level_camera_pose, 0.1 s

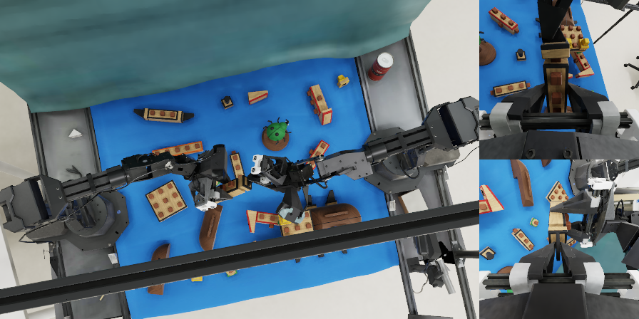R 30 1123 191, -73 69 2, -67 -71 22, 5. L -36 1180 165, 69 69 -22, -1 -29 -96, 31. Camera 1399, 0 98 21, 100 0 0
R508781298427569502433429522005 L491795291569569478499471404031

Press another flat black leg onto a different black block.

R506779296429571504431430521000 L492792292572567479499471404000
